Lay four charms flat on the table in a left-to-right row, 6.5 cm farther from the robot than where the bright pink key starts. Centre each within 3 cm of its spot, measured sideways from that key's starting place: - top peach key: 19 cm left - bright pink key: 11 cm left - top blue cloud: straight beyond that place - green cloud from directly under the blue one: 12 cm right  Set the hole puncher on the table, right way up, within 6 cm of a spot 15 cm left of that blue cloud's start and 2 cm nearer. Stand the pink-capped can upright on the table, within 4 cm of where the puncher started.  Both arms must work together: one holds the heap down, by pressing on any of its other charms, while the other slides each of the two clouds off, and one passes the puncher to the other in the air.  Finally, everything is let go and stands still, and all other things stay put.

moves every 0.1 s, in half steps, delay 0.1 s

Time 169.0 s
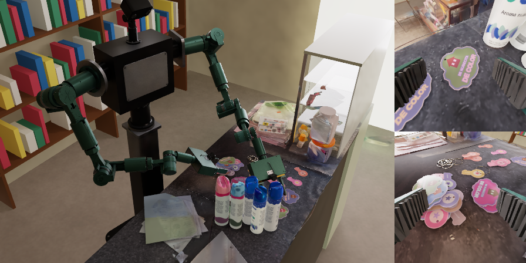C534 R527798620578552535541501409079e400763575 L585804573529564429407502464080e547759696 E500541

R500490492502510513500e512496508
R498486479504518520500e516494509
R500482465504524520500e519492512
R500480449504530520500e520492513
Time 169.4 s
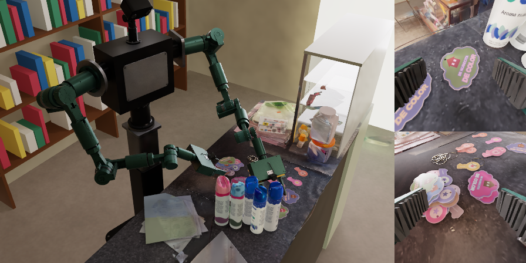C534 R526797617575560529531507405079e402762576 L585804573529564429407502464080e547759696 E500541

R499478442504534520500e520490513
R497476441502536515500e519490512
R496480448501532511500e515494511
R497488465502520507500e510496507
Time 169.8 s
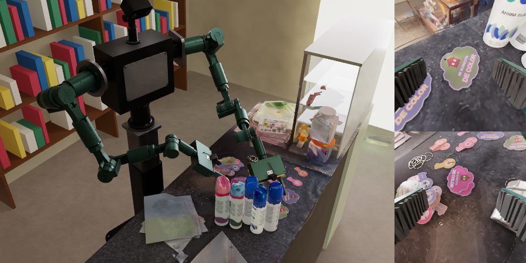C534 R525793605572569513506512401079e406760578 L585804573529564429407502464080e547759696 E500541

R499494486500508503500e504498501
R500498494
hold
hold
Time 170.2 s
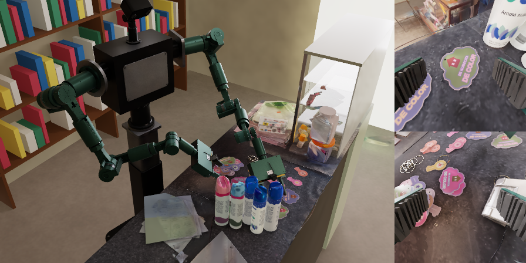C534 R525791602571570509500512401079e407759580 L585804573529564429407502464080e547759696 E500541

hold
R505504483502508504500e506498508
R510518447503526514500e524490527
R512530419505546524500e542478546
R498540419510552531500e551470557
R483538441510546531500e545470555
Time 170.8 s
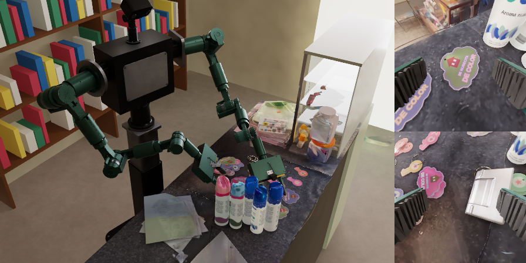C534 R527796590562578495475514404079e413757585 L585804573529564429407502464080e547759696 E500541

R482528470508530521500e530478538
R491508492503512508500e512490516
hold
hold
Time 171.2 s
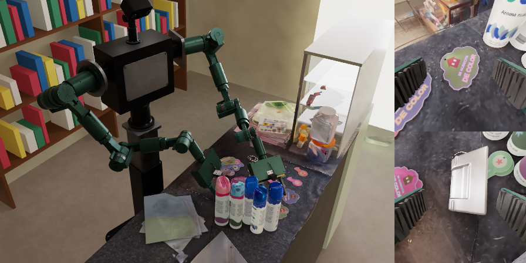C534 R524801584550586489457514411079e418753592 L585804573529564429407502464080e547759696 E500541

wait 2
L499500501e500500500
L493502510506502503500e501500501
L487504520512506505500e504500504
L477506531515510508500e509500508
L462506541517516511500e512502511
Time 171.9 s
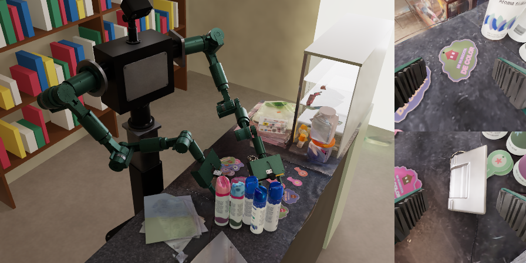C534 R524801584550586489457514411079e418753592 L582805577525569432405502468080e548759697 E500541

L447504549522524512500e513502512
L429498557523534513500e516500512
L414488565522542515500e516500515
L401480573519550515500e516500515
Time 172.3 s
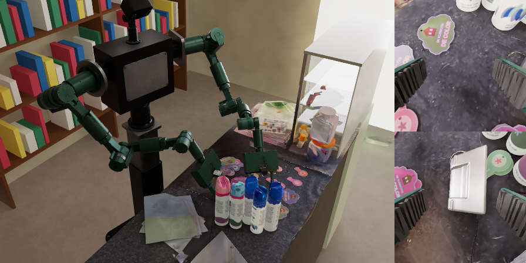C534 R524801584550586489456514411079e418753592 L570805587505580441401498489080e551759699 E500541

L395470580516558515500e516500515
L395460588513564512500e516500515
L398454594508568510500e516500515
L407452599503568508500e515500516
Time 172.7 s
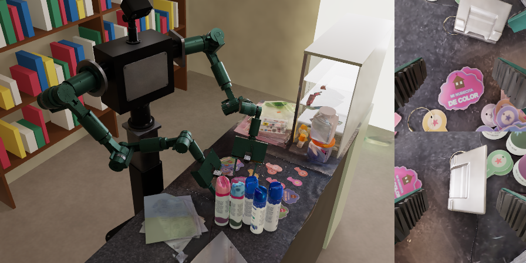C534 R524801584550586489456514411079e418753592 L548798605474585455406489533080e554759702 E500541

L423452600500564506500e513500515
L438458592499558504500e510500512
L454466577497550503500e509500508
L469474558497536503500e507500507
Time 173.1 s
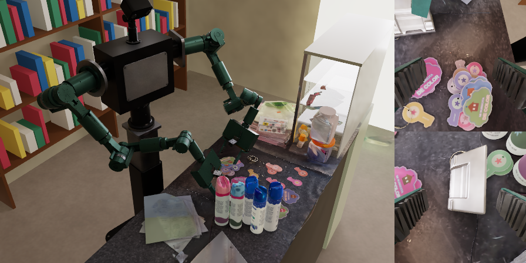C534 R524801584550586489456514411079e418753592 L532789625454584472431486571080e557759705 E500541

L483484536499520501500e504500504
L495494514500508500500e501500501
hold
hold
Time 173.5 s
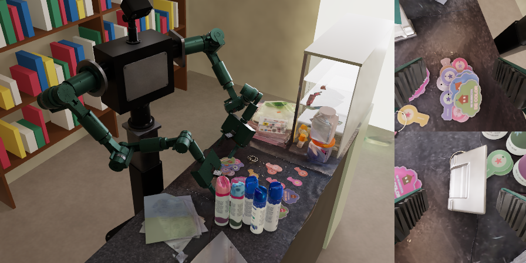C534 R524801584550586489456514411079e418753592 L529786631450584478441486580080e558759706 E500541

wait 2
R504510498
R508520497500504500500
R508522497
R508518500500504500500e504494471
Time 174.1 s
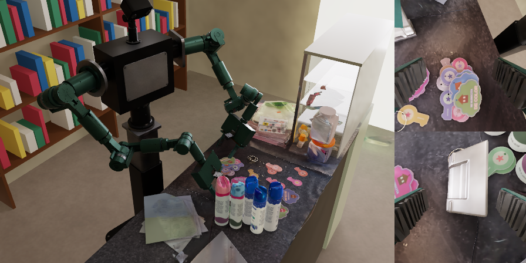C534 R525804583549586488455513412079e419752592 L529786631450584478441486580080e558759706 E500541

R507516498500506500500e505492464
R507512493
R506512497500502500500
R504512498
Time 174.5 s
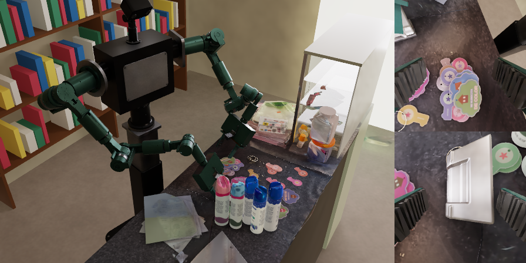C534 R526807583549586487452514413079e420751588 L529786631450584478441486580080e558759706 E500541

R504508498e503494479
R503508500e503494476
R501508499
R500510500
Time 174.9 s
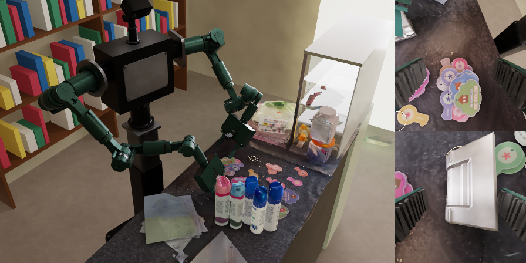C534 R527808583549586486452514413079e421750585 L529786631450584478441486580080e558759706 E500541

R501508501
R501508501e502494483
R501506501e503494479
R500506497
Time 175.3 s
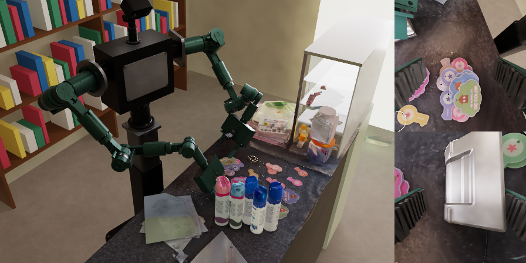C534 R527811584549586487452514413079e421750584 L529786631450584478441486580080e558759706 E500541

R501506499
R501506501
R501504501
R500504500e504494484
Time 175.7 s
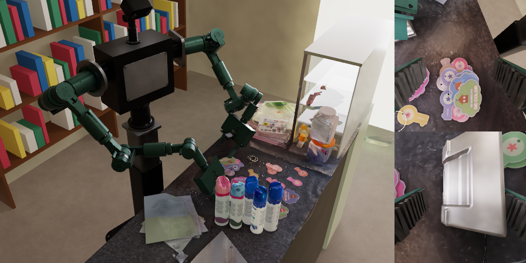C534 R527811583549586486452514413079e421749583 L529786631450584478441486580080e558759706 E500541

R500506500e503492481
hold
R500502500
R501504501
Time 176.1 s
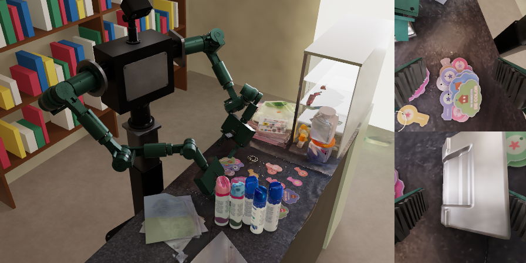C534 R527812584549586486452514413079e421748581 L529786631450584478441486580080e558759706 E500541

R501506501
R500504500
R500504500e502494486
Re504492484
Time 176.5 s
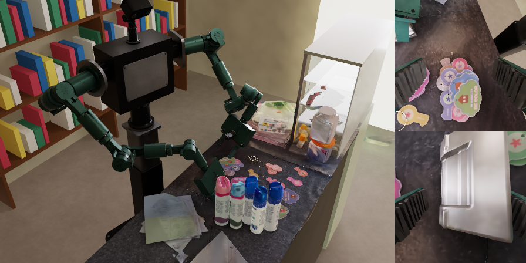C534 R527813584549586487452514413079e421748581 L529786631450584478441486580080e558759706 E500541

R501500499500502500460
R501500499500502500460
R500500500500500500464
R500502500500500500475
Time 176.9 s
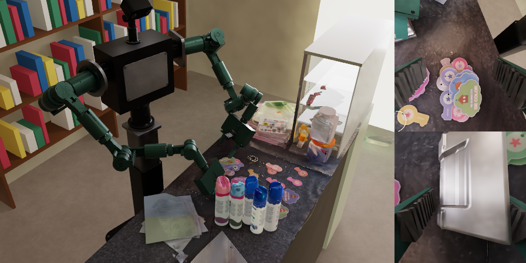C534 R527813583549586486451514414058e422747579 L529786631450584478441486580080e558759706 E500541

R500502500500500500480
R500500500500500500480
R500500500500500500480
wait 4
R500490500
R500482500
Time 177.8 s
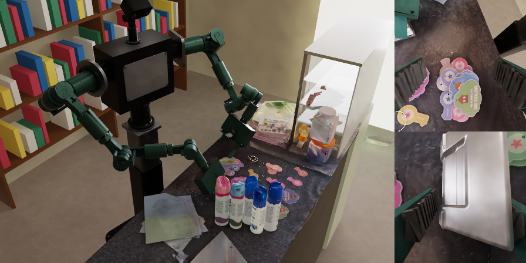C534 R527813584549586486451514414055e422747579 L529786631450584478441486580080e558759706 E500541

R500476500
R501472499
R500470500
R500470500
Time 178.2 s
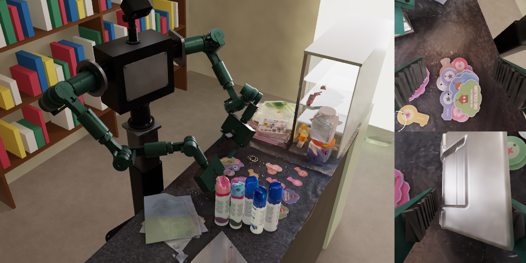C534 R527809584548586486451514414055e422746578 L529786631450584478441486580080e558759706 E500541

R500472500e506488481
R503482500e505488483
R501492499
hold
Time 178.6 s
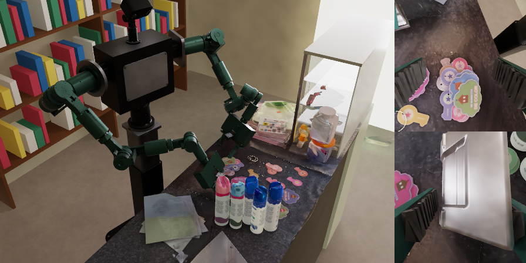C534 R527804584548586486451514414055e423745576 L529786631450584478441486580080e558759706 E500541

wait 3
R502500504500498500490e500500500
R501500517500488500490e501498496
R500498533499476501490e499496489
R498496547500466503490e502492483
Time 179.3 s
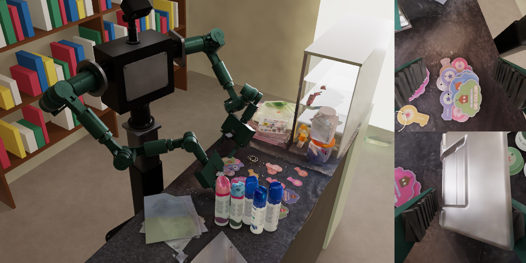C534 R527804586549587489457513411055e423745575 L529786631450584478441486580080e558759706 E500541

R494494557500458503490e503490479
R489494563500450503490e502488474
R485492567501446501490e500486473
R479490570503444500490e500486470
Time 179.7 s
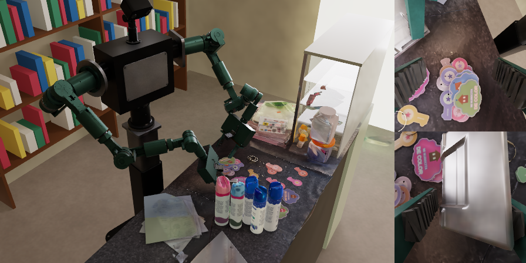C534 R525803599548588506489513401055e423742570 L529786631450584478441486580080e558759706 E500541

R473490568501444499490e500484470
R469488564503446497490e500484470
R467486557504450496490e499484472
R467486548504454496490e500484473
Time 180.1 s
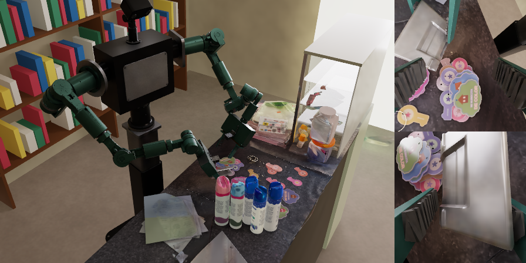C534 R519801613542587527531514406055e423739564 L529786631450584478441486580080e558759706 E500541

R471486541504460496490e499486477
R475488534504470496490e501488482
R481490524503478497490e499492486
R489494512501486499490e500494492
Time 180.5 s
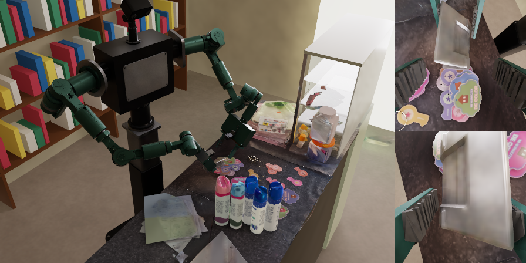C534 R513798621536584540555515418055e423736560 L529786631450584478441486580080e558759706 E500541

R496498504e498498496
hold
hold
hold
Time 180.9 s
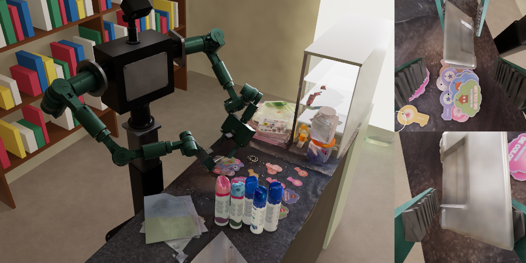C534 R512798622535584541559515421055e423736559 L529786631450584478441486580080e557759706 E500541

hold
L483526492e486510506
L451576482e458528516
L443586486e451532521
L469546496e472518513
L493510499
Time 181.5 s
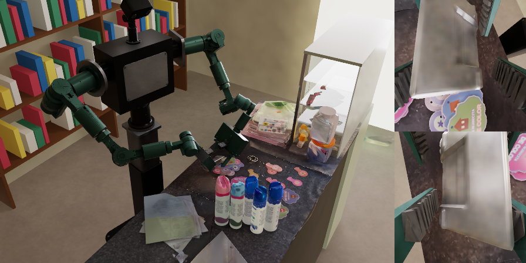C534 R512798622535584541559515421055e423736559 L521798629449584479442485580080e551763708 E500541

hold
hold
hold
L500500500499498501460
L500500500499498501460
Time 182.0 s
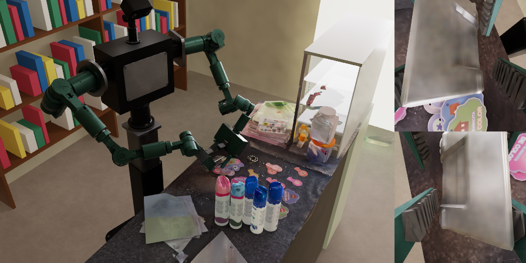C534 R512798622535584541559515421055e423736559 L521798629449583478442485580075e551763708 E500541

L500500500500500500464
L500500500500500500475
L500500500500500500480
L500502500500500500480
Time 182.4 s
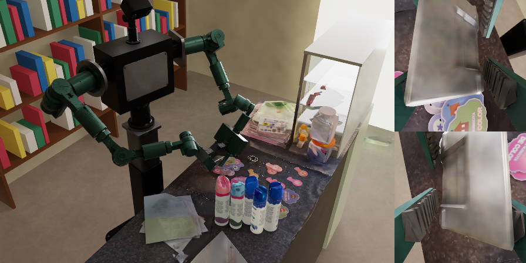C534 R512798622535584541559515420055e423736559 L521798629449583478441485580056e550763708 E500541

L500500500500500500480
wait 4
R500500500500500500525
R500500500500500500525
R500500500500500500519
R500500500500500500508
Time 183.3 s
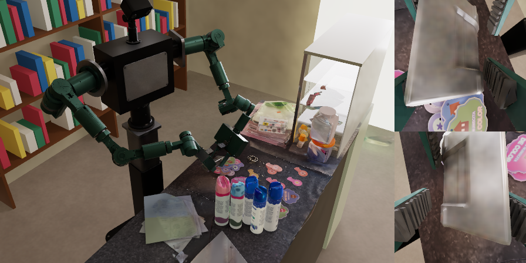C534 R512798622535584542559515421075e423736559 L521799629450584478441485579056e550763708 E500541

hold
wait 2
R493492493
R485486487
R484484482
